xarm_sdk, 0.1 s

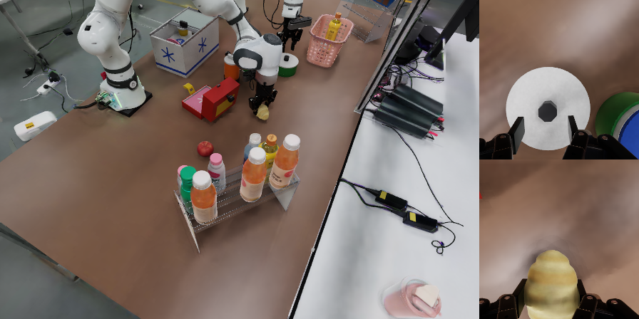R 571 -289 33, -1 1 -100, 47 88 0, 57. L 527 113 121, 11 -8 -99, -59 -81 0, 55. Camera 867 -1152 877, -24 54 -81, 88 47 5
right.set_servo_cartesian([570.7, -288.5, 33.3, 179.8, -0.7, 151.9])
right.set_gripper_position(555)
left.set_servo_cartesian([527.2, 112.6, 121.2, -179.9, -7.9, -36.2])
left.set_gripper_position(530)

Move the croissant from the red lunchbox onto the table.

right.set_servo_cartesian([576.8, -289.5, 12.4, 180.3, -0.3, 152.1])
right.set_gripper_position(171)
left.set_servo_cartesian([527.2, 113.4, 120.4, -179.9, -7.9, -36.1])
left.set_gripper_position(526)
